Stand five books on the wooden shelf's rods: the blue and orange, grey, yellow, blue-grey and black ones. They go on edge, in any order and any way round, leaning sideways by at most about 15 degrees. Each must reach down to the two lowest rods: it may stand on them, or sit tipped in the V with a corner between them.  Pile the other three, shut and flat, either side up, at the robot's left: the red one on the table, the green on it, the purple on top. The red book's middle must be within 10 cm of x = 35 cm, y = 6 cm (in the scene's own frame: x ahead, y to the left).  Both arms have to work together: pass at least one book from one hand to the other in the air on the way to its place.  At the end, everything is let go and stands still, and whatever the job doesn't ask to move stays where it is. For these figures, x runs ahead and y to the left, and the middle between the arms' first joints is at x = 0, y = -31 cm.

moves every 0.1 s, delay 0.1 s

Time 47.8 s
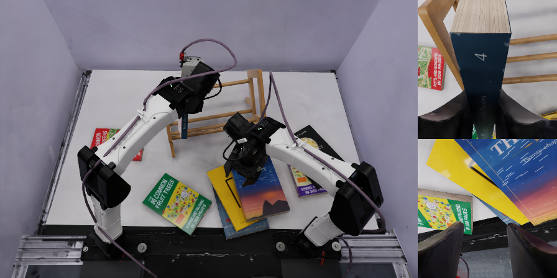C560 R521710336492599509587512452052 L480679388484567572599515508019

L508488526506495485490
L508487525506496486490
L509485522507497486490
L510482521508497486490
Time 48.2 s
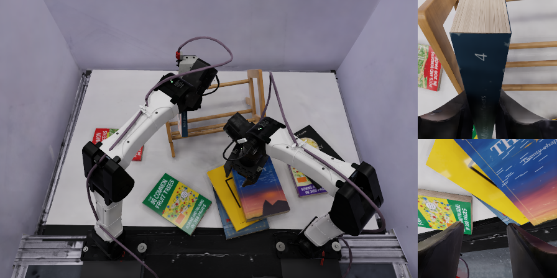C560 R521710336492599509587512452052 L478682392481569570598513514019

L511481521508497487490
L511482522508497487490
L510483522508497487490
L509482518507498488490
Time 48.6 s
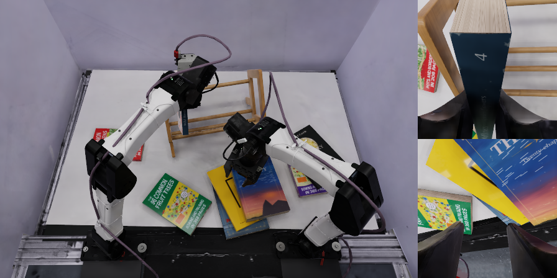C560 R521710336492599509587512452052 L478683394480569569598512517019

L510480516508499488490
L512478515508500488490
L513478514508500488490
L513478514508500488490
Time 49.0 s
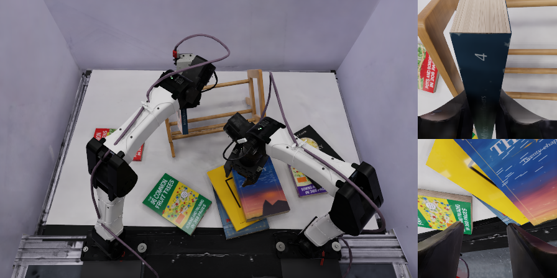C560 R521710336492599509587511452052 L477684395479570569598511518019

L512478514508500488490
L510480513508500490490
L508485511507500492490
L507489508505500495490
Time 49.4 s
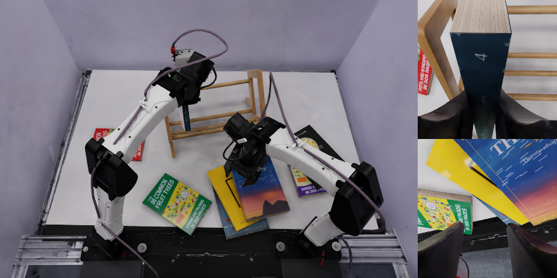C560 R521710336492599509587511452052 L479681397484568571598504518019

L505491505504501496490
L503493503503501498490
L501497501
hold
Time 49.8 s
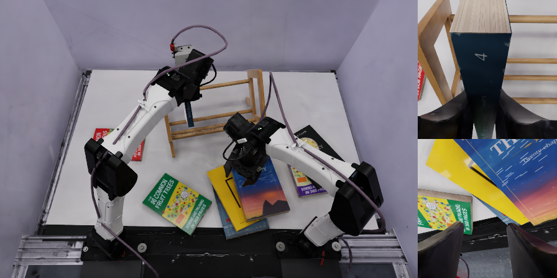C560 R521710336492599509587511452052 L481679399487566574598499518019

L498500497
L498500497
L498501497
L498501497
L498501497
L498500497
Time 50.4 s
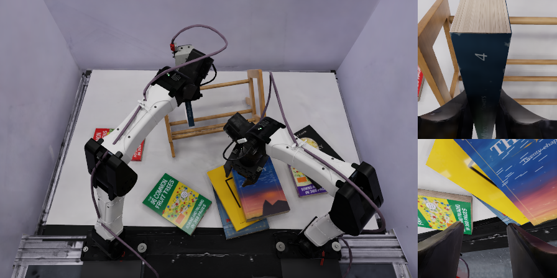C560 R521710336492599509587511452052 L481679399487566573598500518019

L498498498
L499497498
L499497499
hold
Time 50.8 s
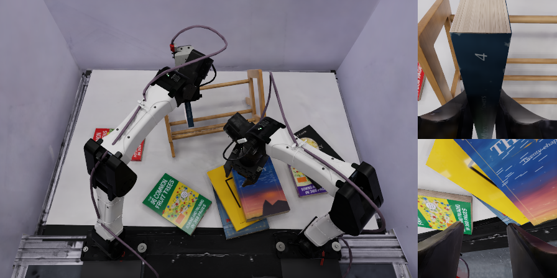C560 R521710336492599509587511452052 L480679398487566574598499518019

hold
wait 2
L499516503498499500490
L498531507497499499490
L498535508496499499490
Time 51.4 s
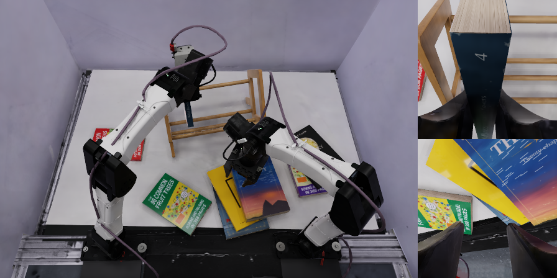C560 R521710336492599509587511452052 L480681398486567573598501518019

L498539511496499498490
L500535515498499495490
L503535515498500495490
L504534512497500496490
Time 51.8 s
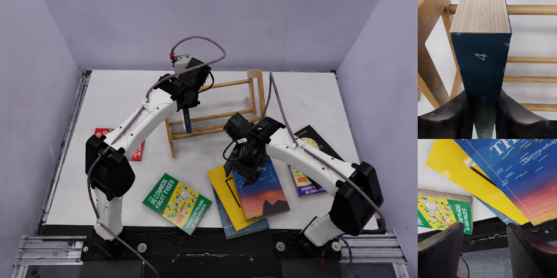C560 R521710336492599509587511452052 L478693400485570569598502519019

L506521510499501496490
L507515509500501497490
L506514507
L504513506
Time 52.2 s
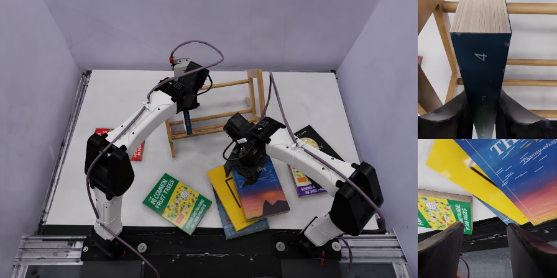C560 R521710336492599509587511452052 L478695401486570570598500519019

L503512505498500498518
L503513504498500499518
L502513503497500499517
L501515500496500500500
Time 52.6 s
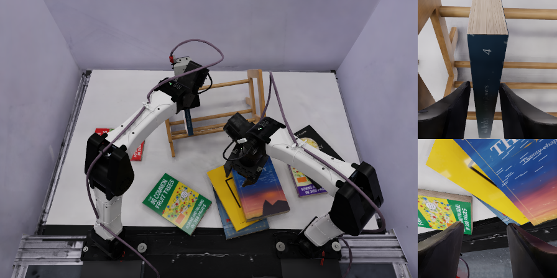C560 R521710336492599509587511452052 L479694403488568572598497519035

L500516498495500501500
L500515497495500502500
L500511497496500501500
L500501488497500501500
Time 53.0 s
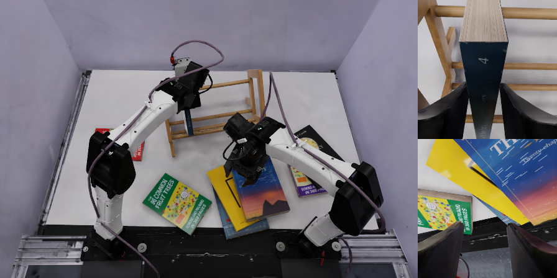C560 R521710336492599509587511452052 L480698403488570570598498519035

L501490480
L502483473
L503477468
L504470465
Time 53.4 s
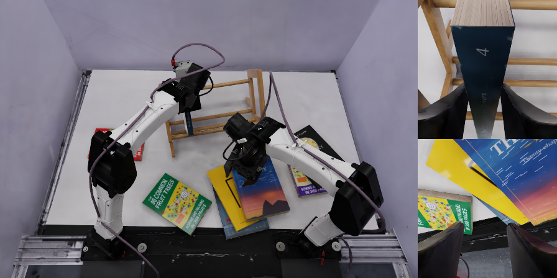C560 R521710336492599509587511452052 L480699400487573567598500518035

L502465464
L497470474503498500500
L493478482503498501500
L491485490502497502500
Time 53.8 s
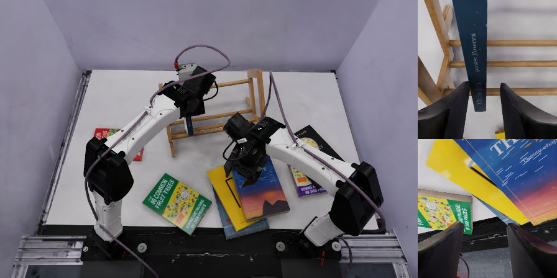C560 R521710336492599509587511452052 L483693392490573568599498516035

L492489492502498502500
L493488493502498502500
L494487494503498501500
L494488495503498501500
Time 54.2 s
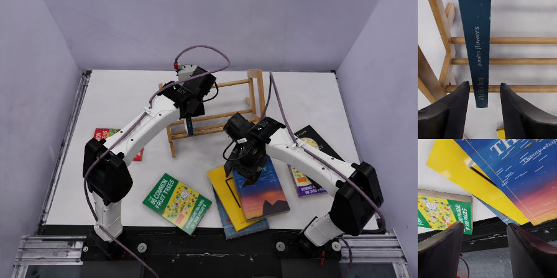C560 R521710336492599509587511452052 L482693392488573567598500518035

L495489496
L498493498
hold
L502504500
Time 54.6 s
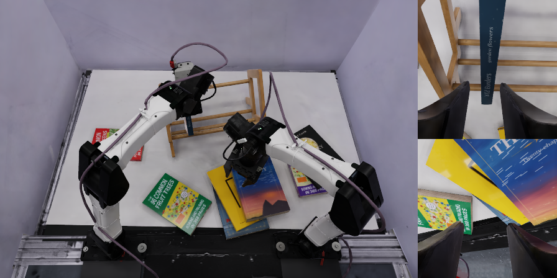C560 R521710336492599509587511452052 L481689391487571569598499519035

L502505500
L501505500
L501504501
L501504501
L501503501
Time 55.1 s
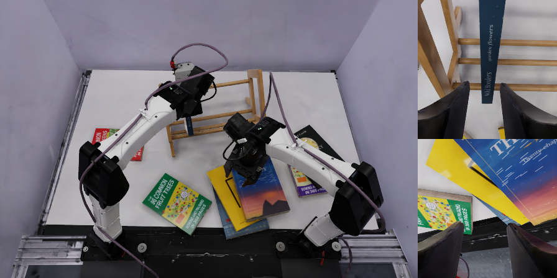C560 R521710336492599509587511452052 L481689390487571569598499519035

L501503501
L501503501
L501503501
R509500503501497503500 L506498488499508500500
R519501505502494506500 L511494474499516500500
R519501505502494506500 L511492473500516500500
R521495510506492510500 L517482469503521497500
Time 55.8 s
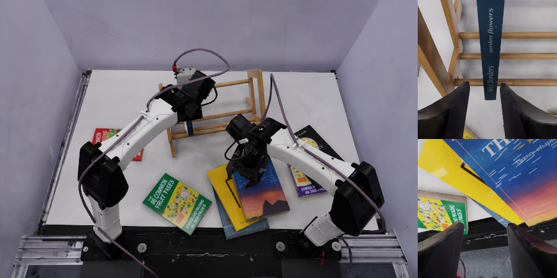C560 R526713335492600505587509452052 L481694384489574566599504512035

R517491512508489514500 L522476470505524494500
R520493512509486516500 L525486465504528494500
R523494513509486517500 L529493463504530495500
R522493512510484517505 L533500464504531495500
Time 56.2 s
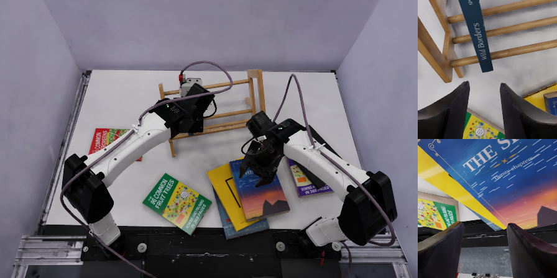C560 R534712337482598506588519457052 L485692373505574567600502491035

R520493511511483517505 L535503466504531494500
R511492509510485514500 L528498479504524494500
R511492509511485514500 L528498480504523493507
R512492509511485514500 L530499479505524493507
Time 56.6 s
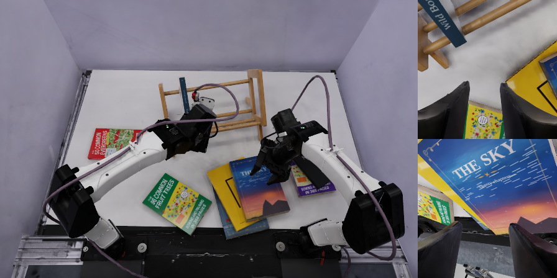C560 R541712338470595507588531465056 L492697363521574564594502467037

R510493508510488513500 L525498481505521493505
R514493509511488513507 L528500476505523493500
R514492508512486514507 L531500476505525492500
R511492507511487513505 L527498481505521493500
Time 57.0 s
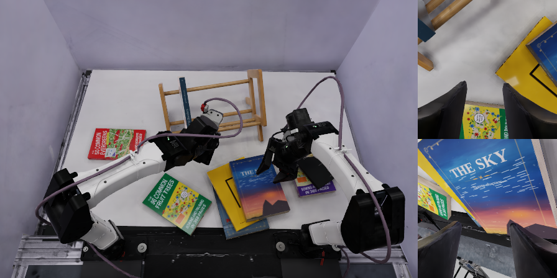C560 R546712339459591508587541473063 L496702356533574559587501451042

R514493508511488514500 L530501478504523493500
R514494505510486514500 L532502476504525492500
R510496503508487512500 L527500480504521492500
R512498501507487513507 L529503477504524492507
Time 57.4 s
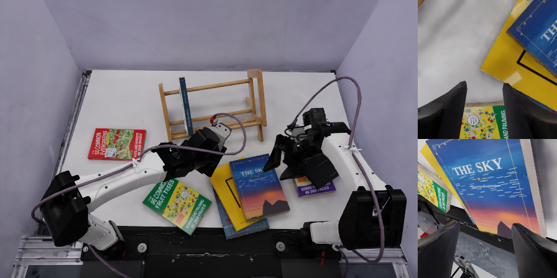C560 R552711342450586511584552481063 L501708348543574551576500435042

R512498500508486515507 L532502477505525491507
R508496500507488513505 L528498482505521491505
R509497501508489514500 L530503479504524492500
R507497501509487516500 L532505479504526491500
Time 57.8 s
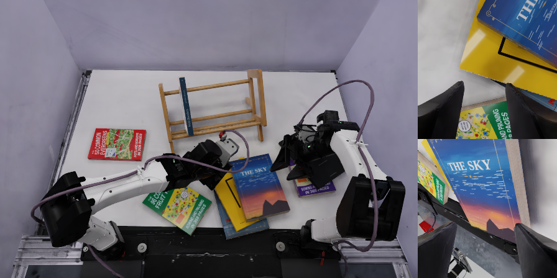C560 R557713342441580509580560489069 L506713341553573543563500423048

R504496502508489514500 L528503484504522492500
R503498503508490515500 L528510483503523493500
R499497503509490514500 L528512485503522493500
R498496503510490514500 L527515486503522493500
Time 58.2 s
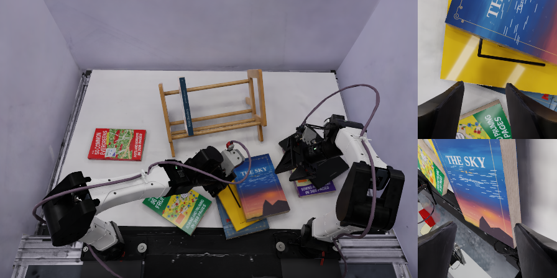C560 R559715341432573505573568498069 L511718337561571534549500413048

R497497503509492513500 L525515488502521494500
R496497503508493512500 L524510491502519494500
R494497503507494511500 L523505494503516493500
R494497503506496510500 L520503495503514493500
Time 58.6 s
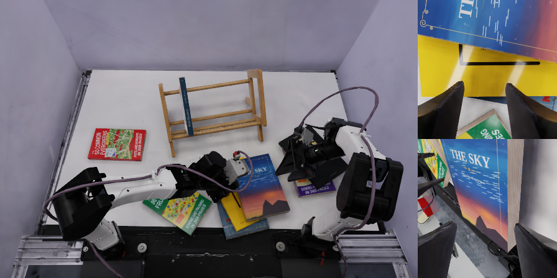C560 R558717341426567503567574506069 L515725334565571525536499407048

R495496502506497509500 L517502495502513493500
R496496502505498508500 L516501495502512494500
R496497501504498508500 L515501495501511494500
R495498500503498508500 L515502494501511495500
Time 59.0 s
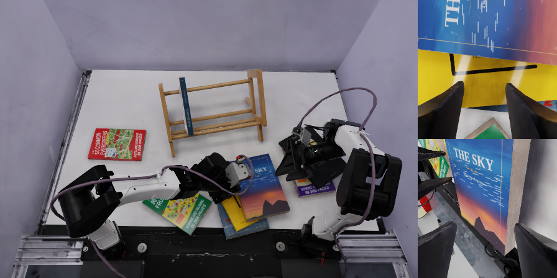C560 R558717341424565502564576510069 L517727333568570521530500405048

R495497500503499508500 L513502495501510495500
R496496500503500507500 L511500495501509495500
R496495500503500506500 L510497497501507495500
R497495501502501506500 L510495497501506495500
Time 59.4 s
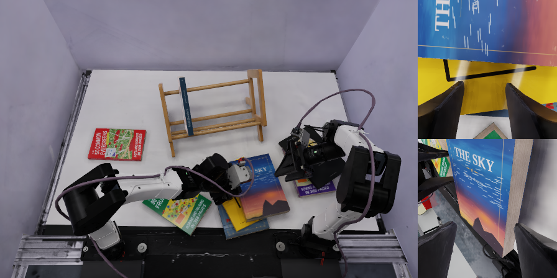C560 R558718341422563502563577512069 L518729333569570518526500403048

R497495501502501506500 L510495497501505495500
R497495501502501505500 L509495497501505495500
R497495500501501504500 L509495498501505496500
R497496500501500503500 L507496498500504496500
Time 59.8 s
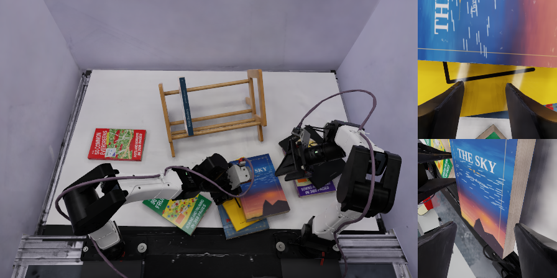C560 R557717342420560503560579512069 L519728332571569518524500403048

R498497499 L505497498500503497500
R499498499 L504497499
L502499499
hold
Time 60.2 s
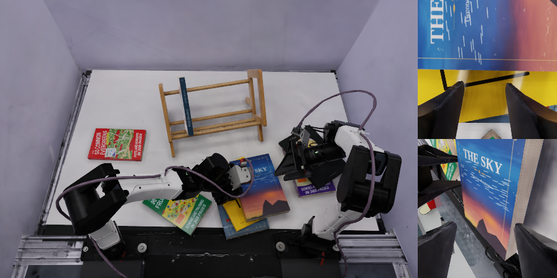C560 R557717341419559503558580513069 L520727332573566516521499402048

hold
L498501500
L498501500
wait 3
R501515501 L500502500
R502530501 L500503500
R502544503 L500504500500500501500
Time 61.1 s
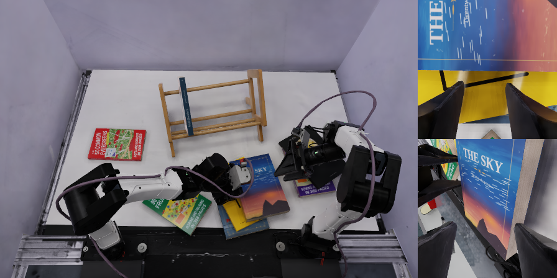C560 R556718340419558503558581512069 L520727332573566515521499402048

R500541506 L502506501
R498533508503500498500 L504507501
R491521508505500498500 L506505502
R484515507504500498500 L508501503
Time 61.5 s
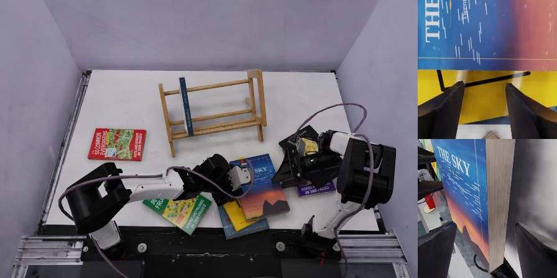C560 R556728339419558502558581510069 L520730331572568515521499402048

R474511503503500498500 L511497504
R469506503503500499500 L512497504
R476502507505502499500 L515496505
R485499512506503500500 L516494505501500498500
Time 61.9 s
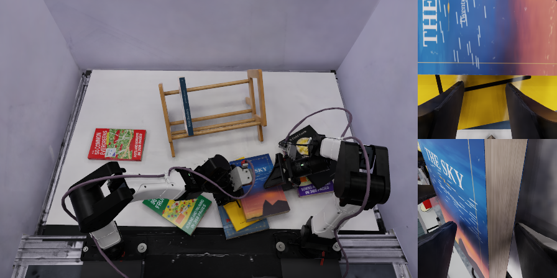C560 R548732336420560499559580511069 L522730332573567515521499402048

R493499513505503501500 L513493505
R496500511504502501500 L510492504
R495490509503501501500 L507492503
R494481507503501501500 L506492503501499500500
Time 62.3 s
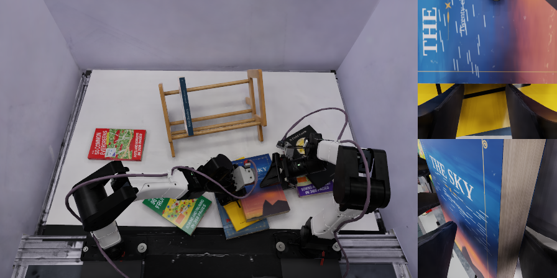C560 R547732337420560501559580510069 L523730332573567515520499402048

R492472507503501501500 L504491502
R491465507504500502500 L503489502
R489462506502500502494 L501488502
R487460505501500502494 L499487501
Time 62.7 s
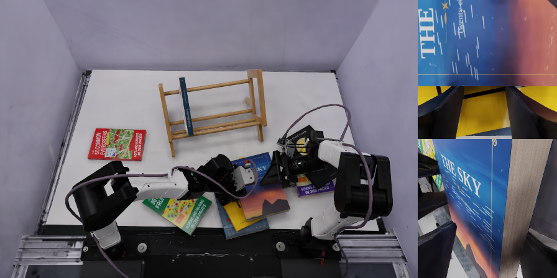C560 R547726338421561504561579512069 L523730332573567515520500402048

R483460503500500503488 L497487501
R480460501500500504492 L497488500
R479464500499500505487 L497487501
R479468499499500505492 L498487500
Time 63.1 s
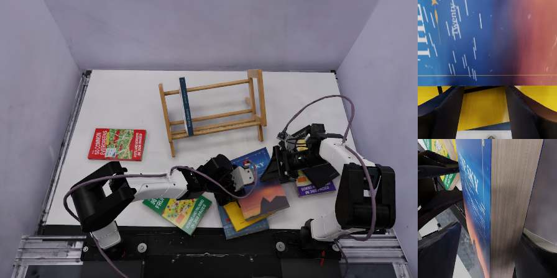C560 R544718338422562504562577513057 L521730332571569515521499402048

R482477500499500505490 L501488501501500497500
R485484501499500505495 L503488501501500496500
R487489503500501505493 L505488502502500496500
R488492504500500505500 L506488502502501495500
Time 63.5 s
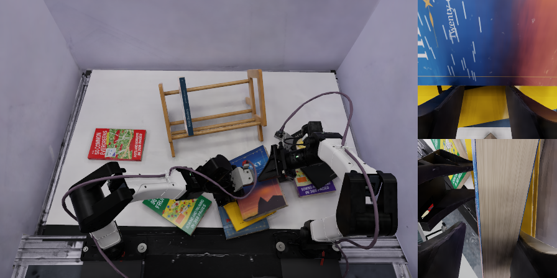C560 R542716337421561503561578511047 L521730331571569515521499402048

R489492504501500505500 L506488502502501495500
R490493503501500505500 L506488502502500495500
R490493503501500505500 L506488502502500495500
R490493503501500505500 L506488502502500496500
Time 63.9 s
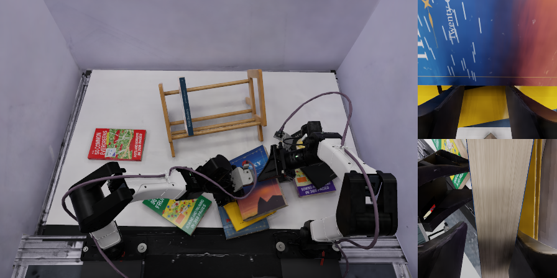C560 R541716337421561503561578510045 L521730331571569515521500402048

R490493503502499505460 L506488502501500496500
R490493503502499505460 L506488502501500496500
R497475503502499503468 L498470501501500497500
R505457504501500502473 L492452499
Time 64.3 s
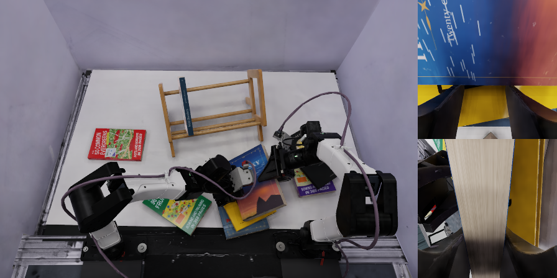C560 R541715337421561503561579511028 L520730331571569515521500402048

R505458504501500502473 L492455499
R504464505502500502473 L493471500
R502479500 L492498500497499505500
R501486498 L490516499495499510500
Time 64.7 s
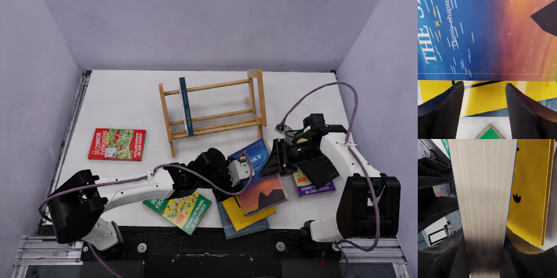C560 R541708338421561502561579511028 L521714331578560517520502402048

R501487501 L490517500496499509500
R501488503503500502490 L492514501496499508500
R501488504503500502490 L494512501497499507500
R500490504503500502490 L495508501498500505500
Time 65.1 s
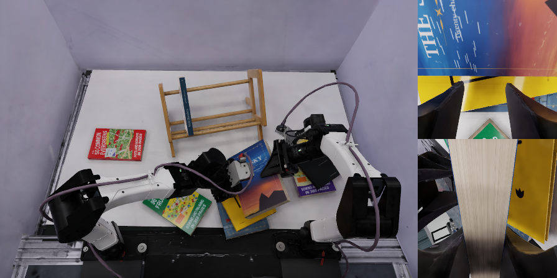C560 R542707338421561502561579511028 L520717331574565516521500402048

R499493502502500502490 L497505500499500503500
R498496500 L498502500
R498498500
R498498500
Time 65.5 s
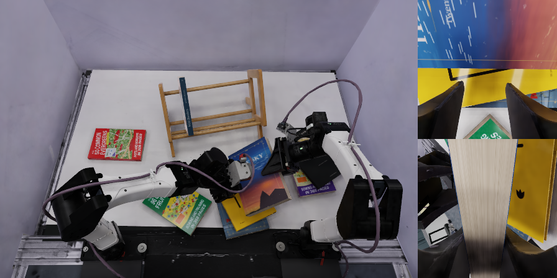C560 R542705338421561503561578512028 L518718331572568515521499402048

R498499501 L502499501
L502499501
L502499501
hold
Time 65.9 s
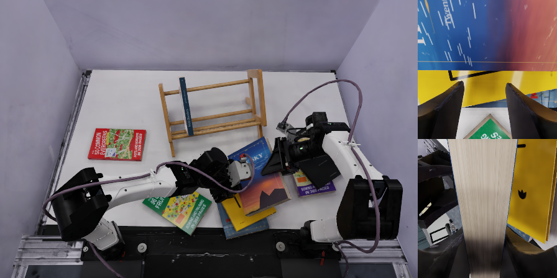C560 R542705338420560503560579512028 L518718331572568515521499402048

L501498501
hold
hold
R510489512506502494490
R520478524512504489490
